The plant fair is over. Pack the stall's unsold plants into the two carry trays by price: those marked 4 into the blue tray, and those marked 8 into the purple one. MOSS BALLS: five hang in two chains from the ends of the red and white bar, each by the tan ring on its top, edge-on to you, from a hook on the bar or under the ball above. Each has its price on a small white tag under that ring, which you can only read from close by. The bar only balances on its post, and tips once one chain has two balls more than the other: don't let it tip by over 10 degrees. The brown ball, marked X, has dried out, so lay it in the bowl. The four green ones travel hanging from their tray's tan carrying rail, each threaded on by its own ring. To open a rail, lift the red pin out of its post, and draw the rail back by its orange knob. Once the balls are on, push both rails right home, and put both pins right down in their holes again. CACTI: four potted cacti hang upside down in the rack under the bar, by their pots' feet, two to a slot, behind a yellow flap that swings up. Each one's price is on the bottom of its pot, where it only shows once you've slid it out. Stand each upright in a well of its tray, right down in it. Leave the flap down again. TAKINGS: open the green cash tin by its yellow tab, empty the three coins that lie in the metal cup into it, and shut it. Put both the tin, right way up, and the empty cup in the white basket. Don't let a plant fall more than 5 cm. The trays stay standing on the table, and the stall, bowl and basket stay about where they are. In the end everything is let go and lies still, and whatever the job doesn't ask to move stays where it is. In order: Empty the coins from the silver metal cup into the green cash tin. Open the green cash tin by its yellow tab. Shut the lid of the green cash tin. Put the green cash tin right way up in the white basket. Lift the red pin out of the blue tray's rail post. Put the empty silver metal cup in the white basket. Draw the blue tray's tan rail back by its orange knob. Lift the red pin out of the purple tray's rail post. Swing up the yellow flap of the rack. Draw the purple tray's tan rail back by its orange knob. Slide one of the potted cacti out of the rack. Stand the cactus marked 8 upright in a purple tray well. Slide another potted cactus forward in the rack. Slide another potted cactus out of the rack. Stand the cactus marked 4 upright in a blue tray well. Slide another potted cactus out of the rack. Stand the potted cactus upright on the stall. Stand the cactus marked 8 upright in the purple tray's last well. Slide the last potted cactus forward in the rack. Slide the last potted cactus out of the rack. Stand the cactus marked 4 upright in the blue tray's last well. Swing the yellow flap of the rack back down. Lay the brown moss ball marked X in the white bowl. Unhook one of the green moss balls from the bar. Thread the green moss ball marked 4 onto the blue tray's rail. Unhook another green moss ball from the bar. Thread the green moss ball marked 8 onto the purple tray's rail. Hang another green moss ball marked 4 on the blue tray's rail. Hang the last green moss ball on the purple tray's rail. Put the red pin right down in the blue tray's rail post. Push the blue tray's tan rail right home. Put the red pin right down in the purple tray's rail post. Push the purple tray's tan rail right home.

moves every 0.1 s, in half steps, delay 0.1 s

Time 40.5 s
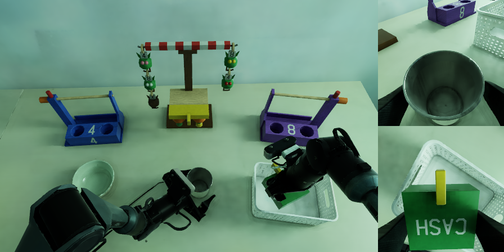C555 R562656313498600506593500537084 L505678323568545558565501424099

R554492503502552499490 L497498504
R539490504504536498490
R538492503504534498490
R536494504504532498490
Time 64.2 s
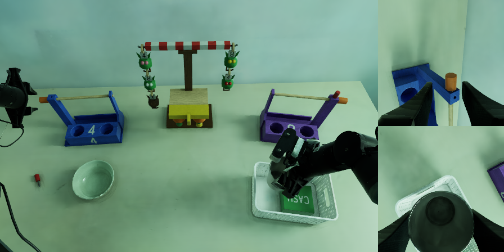C555 R557647320474594523559497581074 L379641375495583556494444582042

L507494512
L507494510
L507496510
L506496508
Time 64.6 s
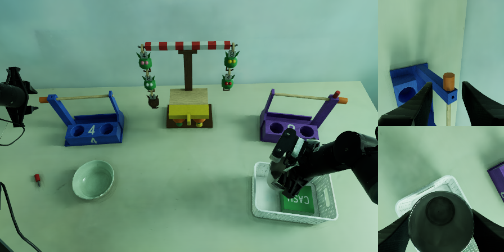C555 R557647320474594523559497581074 L379641376496582557493443582042

L503498505
hold
hold
hold
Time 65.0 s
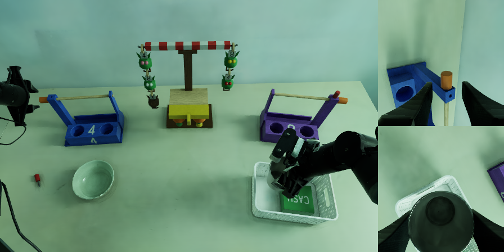C555 R557647320474594523559497581074 L380641377496582558492442581042

hold
R499528498 L503518514499502503500
R497556499503500501490 L504534529
R498580501 L506548537
R499580512 L505550536499502503500
R501562515 L500536525
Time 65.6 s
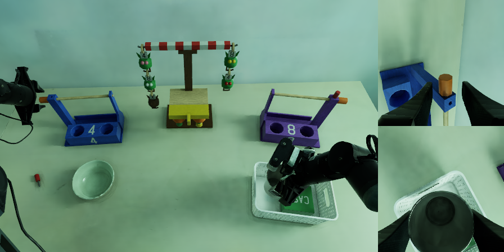C555 R557656318473594522558498581074 L381646381497582558493442581042

R503552514 L498518513
R502548512 L496502505
R503546510 L496496500
R503540510 L495498498
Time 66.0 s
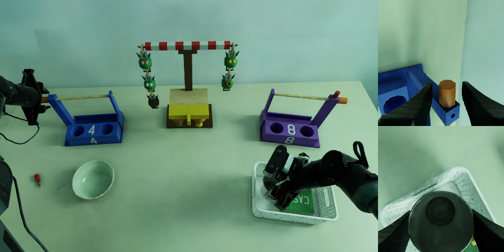C555 R557664318473593523558497581074 L381650384497581558493442581042

R502534508 L496500497
R502522508 L496500497
R504520507
R504522507
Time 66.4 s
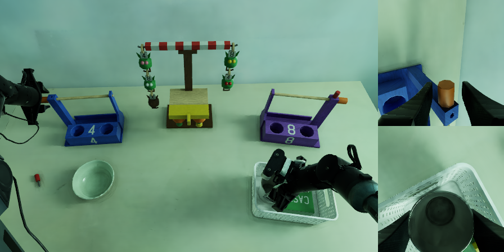C555 R556668319472593523558497581074 L381650384496581558494442581042

R503526505
R503526505
R503524505499500498490
R503518505 L500500500500500500470
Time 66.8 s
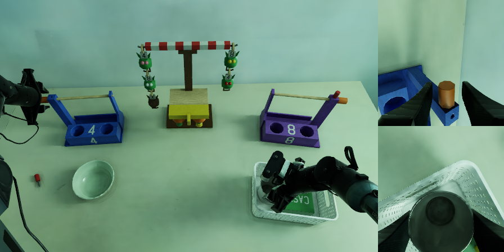C555 R556671319472593523558497581074 L381650384496581558494442581042

R503514505 L500500500500500500470
R503510505 L502500499500500500484
R503510505 L500498500500500500492
R503510505 L500500500500500500492
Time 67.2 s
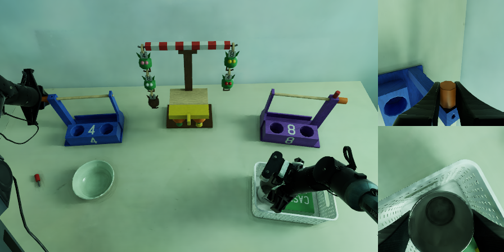C555 R556671319472593523558497581074 L381650384496582558494442581021

R503510505 L500498500500500500492
R505508504
R504508503
R504508503501500497514
R504508503501500497510
